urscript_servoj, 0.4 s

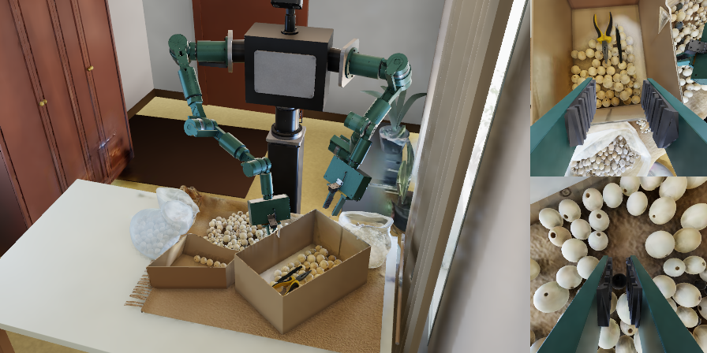R joints -47 107 41 -37 13 61 31, 421 50 38, 30 18 -94, 51 -86 0, 12. L joints 42 108 -98 -102 7 123 29, 465 265 263, 34 -32 -88, -68 -73 1, 40. Camera 1853 384 1335, -80 -20 -56, -24 97 0
servoj([-0.8142, 1.8593, 0.7190, -0.6535, 0.2219, 1.0614, 0.5413]) # right
rq_move(216) # right
servoj([0.7346, 1.8764, -1.7108, -1.7798, 0.1173, 2.1488, 0.5034]) # left
rq_move(128) # left

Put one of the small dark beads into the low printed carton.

servoj([-0.7853, 1.6456, 0.7023, -0.9921, 0.3630, 1.2623, 0.5094]) # right
rq_move(255) # right
servoj([0.7371, 1.8773, -1.7089, -1.7750, 0.1185, 2.1506, 0.5036]) # left
rq_move(127) # left
